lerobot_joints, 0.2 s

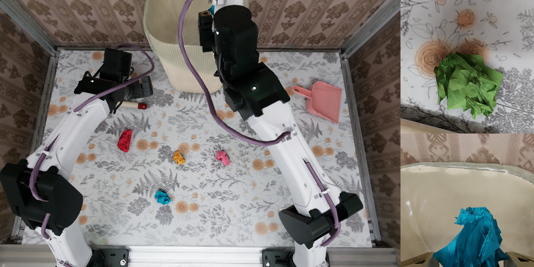R joints 28 129 135 -21 19 5, 598 -48 344, 95 14 -26, 15 -99 1, 39. L joints -11 128 108 -42 -11 -19, 544 223 86, 48 9 -87, 17 -99 0, 94. Camera 214 -14 750, 25 0 -97, 1 -100 0
{"right_j1.pos": 27.9, "right_j2.pos": 129.0, "right_j3.pos": 135.4, "right_j4.pos": -21.4, "right_j5.pos": 19.1, "right_j6.pos": 4.8, "right_grip.pos": 41, "left_j1.pos": -11.2, "left_j2.pos": 128.5, "left_j3.pos": 108.5, "left_j4.pos": -41.6, "left_j5.pos": -10.6, "left_j6.pos": -19.5, "left_grip.pos": 99}

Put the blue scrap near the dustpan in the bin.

{"right_j1.pos": 28.5, "right_j2.pos": 129.7, "right_j3.pos": 136.3, "right_j4.pos": -18.5, "right_j5.pos": 18.8, "right_j6.pos": 4.0, "right_grip.pos": 82, "left_j1.pos": -10.9, "left_j2.pos": 130.0, "left_j3.pos": 108.1, "left_j4.pos": -39.3, "left_j5.pos": -10.5, "left_j6.pos": -19.2, "left_grip.pos": 100}
